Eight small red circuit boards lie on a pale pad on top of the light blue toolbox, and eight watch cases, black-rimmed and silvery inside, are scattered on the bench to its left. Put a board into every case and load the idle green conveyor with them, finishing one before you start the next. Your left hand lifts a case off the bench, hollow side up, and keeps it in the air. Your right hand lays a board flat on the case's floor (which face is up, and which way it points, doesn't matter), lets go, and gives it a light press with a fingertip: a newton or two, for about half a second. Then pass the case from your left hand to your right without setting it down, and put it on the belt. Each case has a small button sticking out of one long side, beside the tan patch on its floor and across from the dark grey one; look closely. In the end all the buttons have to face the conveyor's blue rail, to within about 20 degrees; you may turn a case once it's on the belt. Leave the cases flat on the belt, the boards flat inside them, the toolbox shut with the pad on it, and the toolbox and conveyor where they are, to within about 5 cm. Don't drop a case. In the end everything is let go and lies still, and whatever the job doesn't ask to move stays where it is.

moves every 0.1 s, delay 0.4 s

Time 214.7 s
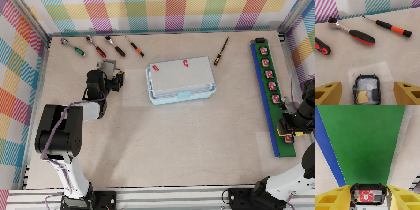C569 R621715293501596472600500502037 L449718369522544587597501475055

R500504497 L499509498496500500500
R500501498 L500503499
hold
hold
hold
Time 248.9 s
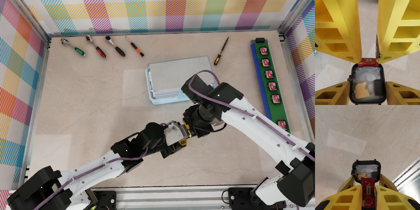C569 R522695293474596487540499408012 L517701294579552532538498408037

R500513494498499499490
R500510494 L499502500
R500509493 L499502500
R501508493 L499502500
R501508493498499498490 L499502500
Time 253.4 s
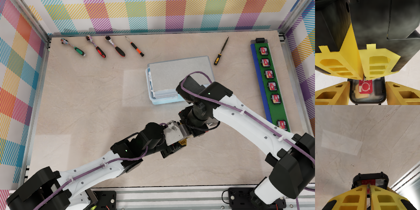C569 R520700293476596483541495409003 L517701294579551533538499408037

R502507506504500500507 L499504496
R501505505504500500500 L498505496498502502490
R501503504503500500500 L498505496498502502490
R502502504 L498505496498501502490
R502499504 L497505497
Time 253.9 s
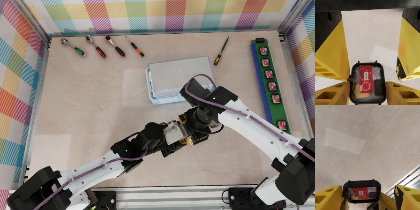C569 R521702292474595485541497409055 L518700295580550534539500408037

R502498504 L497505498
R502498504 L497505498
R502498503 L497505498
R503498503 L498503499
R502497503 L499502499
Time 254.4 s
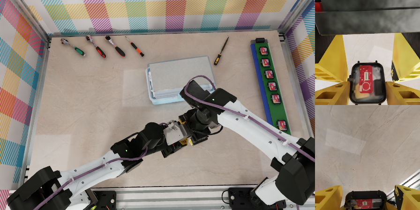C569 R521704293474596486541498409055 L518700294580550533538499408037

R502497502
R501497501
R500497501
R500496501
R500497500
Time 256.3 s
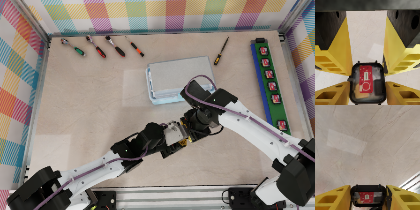C569 R522703293474596488541500409037 L517701294579552532538499408037

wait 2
L500500500500500500520
L500500500500500500520
R510500502500495500490 L491501495499501501519
R520501503500490500490 L482503491
R541502507500480500490 L465503492499498501500
R558504507499471499490 L454503496498496501500
R572506506497466498490 L453503509498492501500
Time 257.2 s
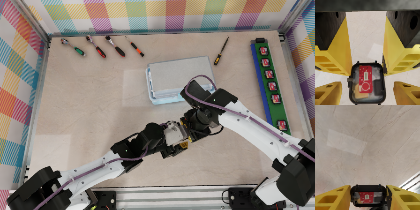C569 R522703293474596488542500409037 L517701293579552532538499407055

R577507504496462498490 L458503518498490501500
R578509503494461498490 L470506517498492502500
R577510504493460497490 L478508513497494502500
R575511507492460497490 L487507505497497502500
R574509510493461498490 L493506502497499502500
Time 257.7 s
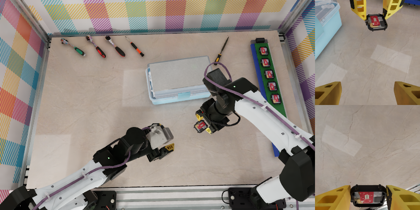C569 R540704302476596488560505420037 L503699293578549538544500410056

R575508510494461498490 L496505500
R575507510493461499490 L496506500
R575508510492462499490 L496505500
R574508510491463499490 L497504501
R570509509491466499490 L497504501
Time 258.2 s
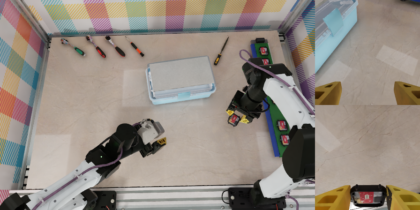C569 R573707309484597481586504448037 L497700297575550544550500414056

R566508508491468500490 L499502500
R555510507492474500490
R546512506492479500490
R528518501493486501490
R516523499493492501490
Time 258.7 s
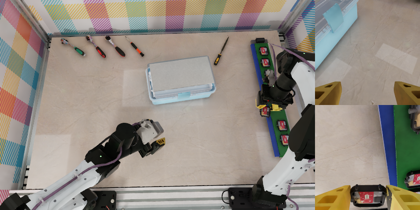C569 R604710319496598478599500483037 L496701297574552543551499414056

R506525496493496502490
R502527497494498502490
R500525495494500502490
R500522493493500502490
R500518493494500501490
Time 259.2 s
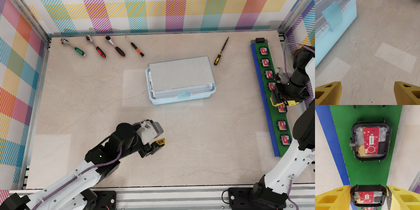C569 R619713323502597477600499502037 L496701296574552542550498414056

R500516494494500501490
R500515494494500501490
R500514495494501501490
R500514495494501501490
R500512495495501501490
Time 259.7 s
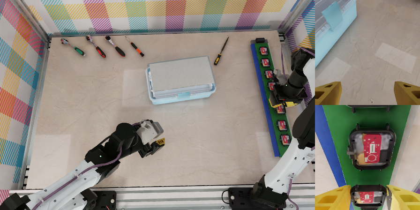C569 R619716322501597476600499504037 L496701296574552542550498414056

R500506496497501501490 L500498501
R500501498 L500498501
hold
hold
hold
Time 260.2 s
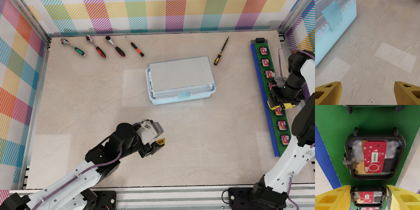C569 R619720321501596472600500504037 L496701296574552542550498414056

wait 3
R499499497498500501514
R499498496497500501510
R498488496497500501509
R498477496
R487466500502495500500
R476461501506491500500
R454460497510485501500
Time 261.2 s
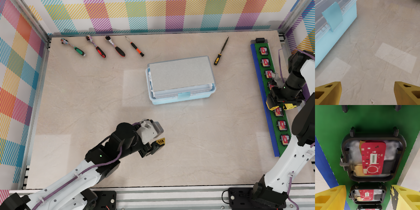C569 R619720321500596471600501503047 L496701296574552542550498414056

R435457495514479501500
R433461492514478502500
R441469496514481503500
R459480500511487503500
R472487501509491504500
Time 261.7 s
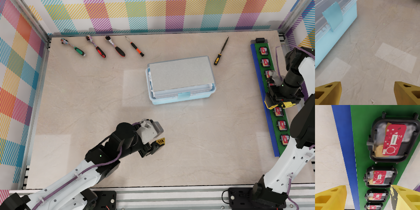C569 R613713320502596472599501511046 L496701297574552542550498414056

R482490504508495503500
R488490505508497503500
R490489506509497503500
R490489506509497503500
R491489506508498503500
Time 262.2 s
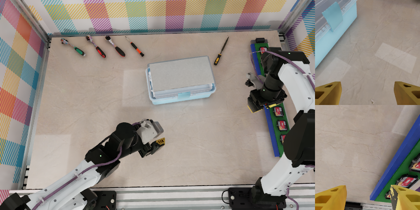C569 R596705316507597478595500531046 L496701297574552542550498414056

R491489507508498503500
R492491506507498503500
R494495505505498503500
R497499503502499502500
R499502501
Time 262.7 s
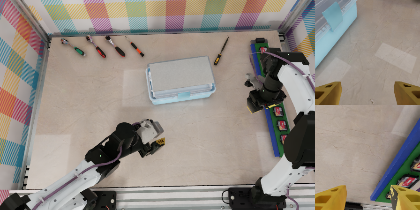C569 R595705316507598480595499532046 L496701297574552542550498414056

R500502500
R500502499
R501502499
R501502499
hold
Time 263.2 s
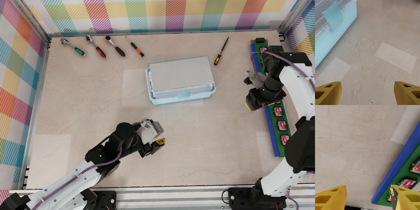C569 R593702318505599486594500533046 L496701297574552542550498414056

hold
hold
hold
hold
hold
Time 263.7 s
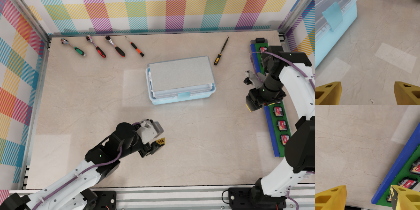C569 R593703318505599486594500534046 L496701297574552542550498414056

hold
hold
hold
hold
hold
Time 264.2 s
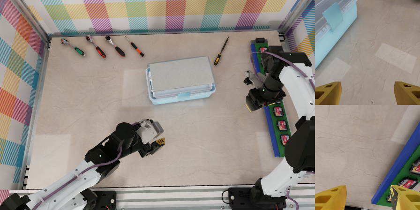C569 R593703318505599486594500534046 L496701297574552542550498414056

hold
hold
hold
hold
hold
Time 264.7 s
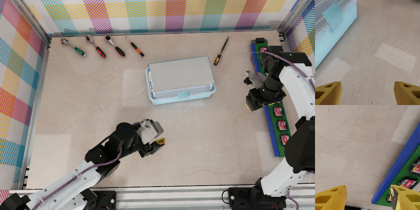C569 R593703318505599486594500534046 L496701297574552542550498414056

done
